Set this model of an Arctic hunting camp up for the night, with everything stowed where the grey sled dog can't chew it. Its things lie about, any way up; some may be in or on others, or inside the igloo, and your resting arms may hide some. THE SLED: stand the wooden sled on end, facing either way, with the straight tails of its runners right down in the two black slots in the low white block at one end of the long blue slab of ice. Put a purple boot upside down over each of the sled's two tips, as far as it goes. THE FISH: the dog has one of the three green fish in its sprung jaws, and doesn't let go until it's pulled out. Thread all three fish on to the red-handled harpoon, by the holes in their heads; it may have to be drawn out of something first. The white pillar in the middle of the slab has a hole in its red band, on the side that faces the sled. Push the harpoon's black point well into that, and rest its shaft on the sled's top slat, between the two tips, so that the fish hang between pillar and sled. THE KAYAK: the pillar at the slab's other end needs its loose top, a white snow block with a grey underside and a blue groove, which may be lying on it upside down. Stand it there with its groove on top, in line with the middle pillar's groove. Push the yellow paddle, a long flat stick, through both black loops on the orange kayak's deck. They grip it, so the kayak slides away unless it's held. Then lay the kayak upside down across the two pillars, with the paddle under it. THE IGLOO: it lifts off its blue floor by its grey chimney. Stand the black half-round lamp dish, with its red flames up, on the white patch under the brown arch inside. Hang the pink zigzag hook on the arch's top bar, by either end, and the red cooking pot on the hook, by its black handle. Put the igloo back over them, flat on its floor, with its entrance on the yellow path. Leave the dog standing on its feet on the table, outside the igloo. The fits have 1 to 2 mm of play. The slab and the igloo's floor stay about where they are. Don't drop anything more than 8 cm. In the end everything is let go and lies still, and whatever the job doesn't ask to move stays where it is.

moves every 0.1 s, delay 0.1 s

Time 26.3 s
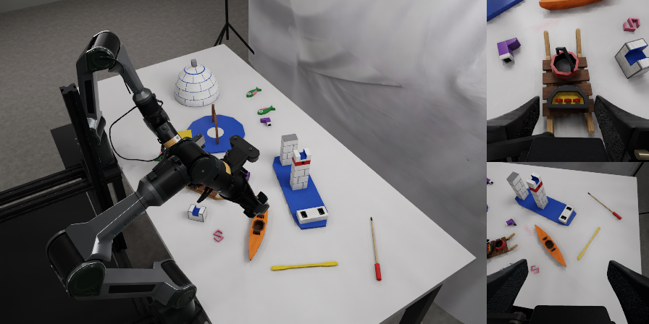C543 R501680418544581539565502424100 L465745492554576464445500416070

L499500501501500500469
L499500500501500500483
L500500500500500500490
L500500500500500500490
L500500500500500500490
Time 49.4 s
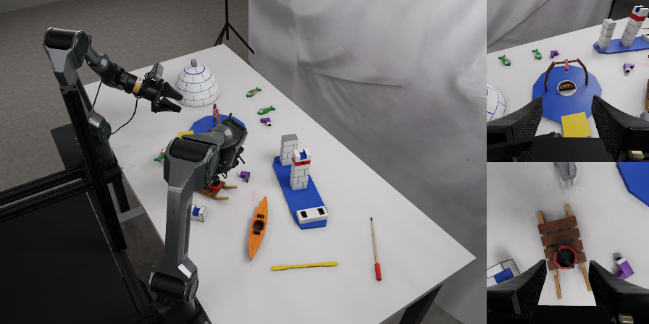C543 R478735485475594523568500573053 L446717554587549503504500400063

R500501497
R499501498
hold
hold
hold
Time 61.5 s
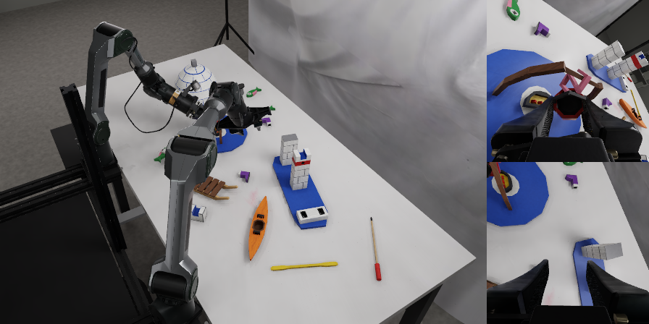C543 R506710509529586541594467502048 L473734553585547476516434427035

R499494504504500501500 L499505500
R496495506504499501500 L499503501
R496495506504499500500 L499502501
R496494506504499500500
R497495505503499500500
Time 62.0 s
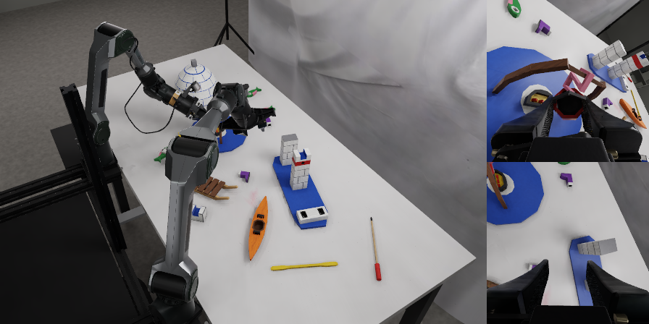C543 R507710510528586543595468502048 L473735553585547476517433427035

R497497503
R499498502
R499499502
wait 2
L499501499
L499502497
L499502497
L499502497
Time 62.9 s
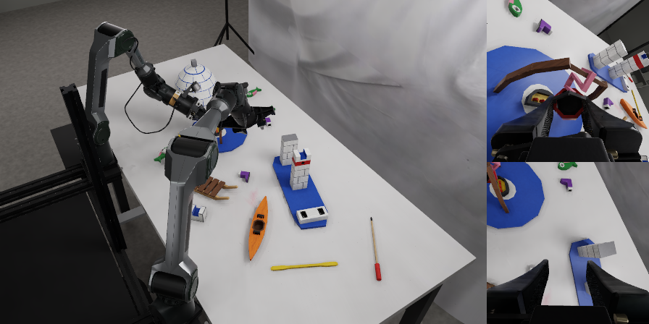C543 R506709510528585544595468501048 L473735553585548477518434427035

L501501497
L503501498
L505501498
L507501499
L508500501
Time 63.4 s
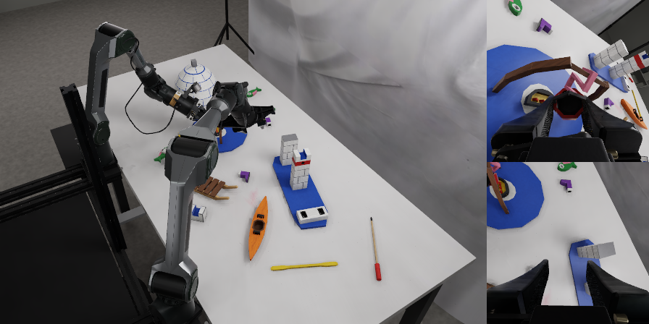C543 R506709511528585544595468501048 L473736553584548476518434427035

L509501501
L509502501
L508502501
L507502501
L505502501
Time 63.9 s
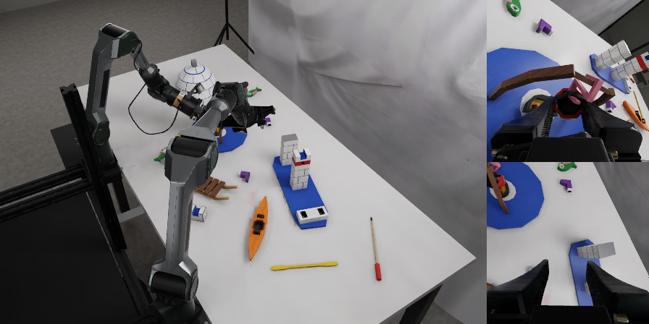C543 R506709511528585544595468501048 L476737553584548477518434427035

L504501500
L503500500
L503499500
L502499500
L502499500
L502499499
hold
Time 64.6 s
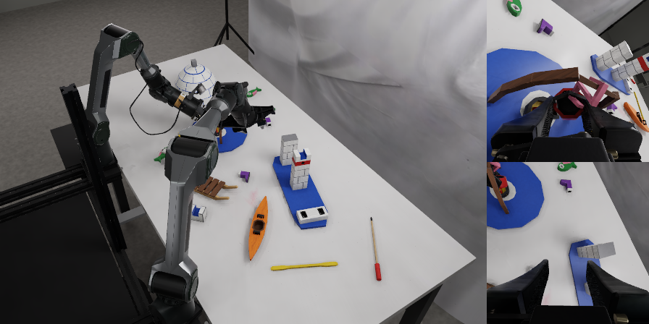C543 R506709511528585544595468501048 L477737553584548477518433427035

hold
hold
hold
R497511491499507508506 L500500500508501502490
R494521483498513516506 L500501501515500504490
R488532474496521525510 L499501500522500505490
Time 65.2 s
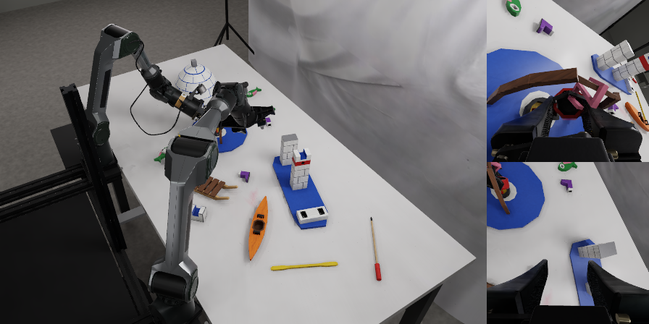C543 R505711510525587544596473498052 L477738554583551479519438423035

R486537466494526530508 L498501499524500505490
R485535463493529532511 L496502500524500505490
R483532463493530532508 L496503502524500506490
R480526465493531531511 L496502504524500506490
R478522466493532531508 L496502505524500506490
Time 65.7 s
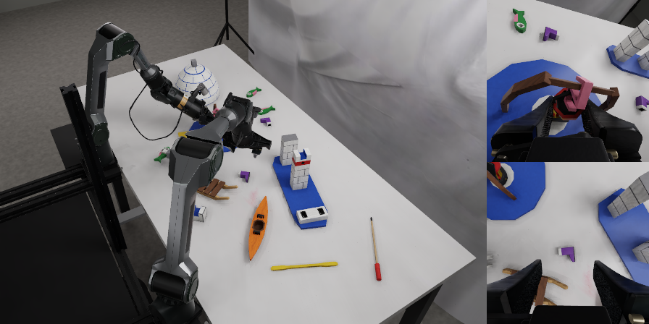C543 R496726496498596529589515458070 L478739555579561500522472407036

R477518467492532531510 L495502503516500504490
R476516468491532530507 L495501501508500502490
R475513470490532530511 L496500499
R474510471489532530508 L497499498
R474507475489531530507 L497499497501500501515
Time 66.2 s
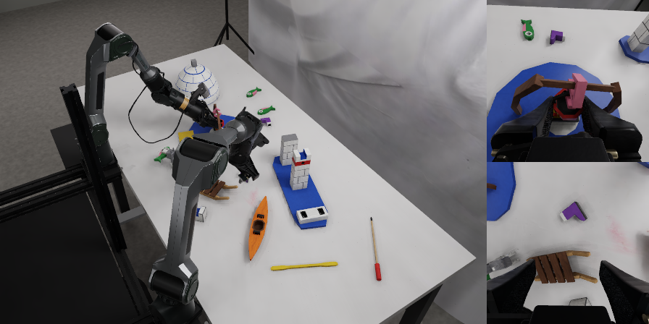C543 R488732487474593525556536425083 L477739556578563506523482404036

R474505477488531529500 L497499497501500501515
R475503482488531529500 L497499498500500500509
R476502485487531529500 L498500499
R479500490487531530500 L491493500
R480501493486531530500 L483486500
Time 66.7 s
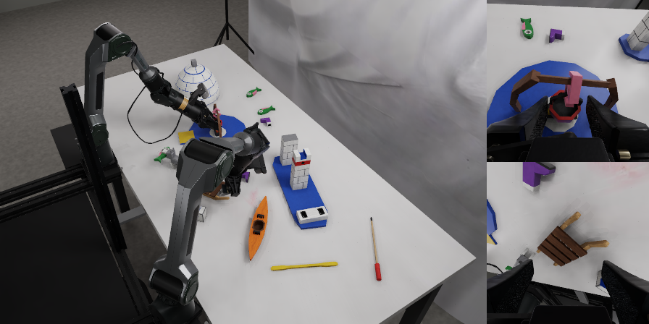C543 R479734482452583528504535406086 L476739555577563507523483404049

R483504500485530531500 L477482500
R485507506484530531500 L475482499
R490511513485526529500 L483489498
R494513518486523527500 L492495499
R497509512490515518500 L497500500
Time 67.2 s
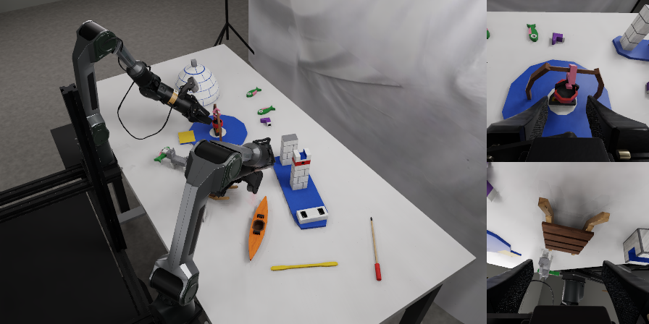C543 R475737487436568537459510410086 L469733554578563507522483404049

R498503505494508511500
R498499499497503506500
R498498497498501504500
R499499496499501503500
R499499496499501503500
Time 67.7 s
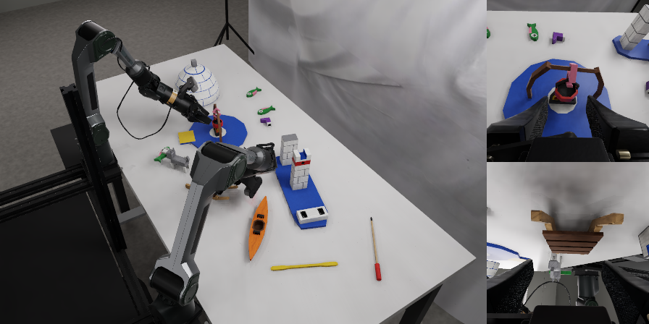C543 R475738489434565539452504412086 L468733555577563507522483404049

R499499497499500503500
R498500497
R498501497
R499501499
hold
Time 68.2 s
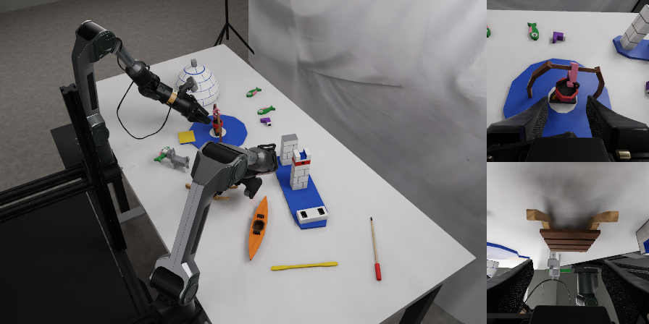C543 R475737489433563538452502412086 L468733555577563507522483404049

hold
R495510502
R490518505
R487522507
R487523508
R490517507
